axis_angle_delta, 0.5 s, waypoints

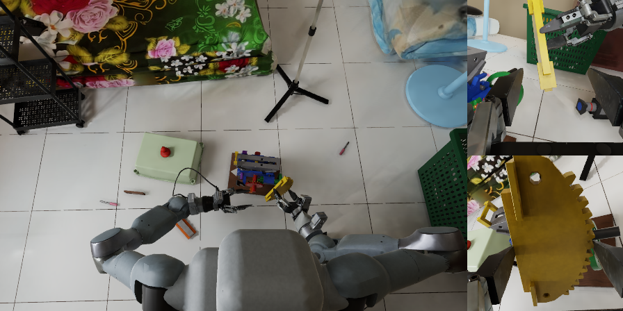R 335 -149 262, 80 35 -48, 9 -86 -50, 75. L 304 -15 250, 12 -99 9, -97 -10 20, 61. Camera 59 51 1515, 32 0 -95, 0 -100 0

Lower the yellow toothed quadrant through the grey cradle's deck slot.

right position: -2.3 2.7 -0.4; rotation: 0.62 -0.20 -0.76 13.5; gripper: 6.1
left position: 0.0 -0.2 0.0; rotation: -0.15 0.22 -0.96 0.2; gripper: 6.0
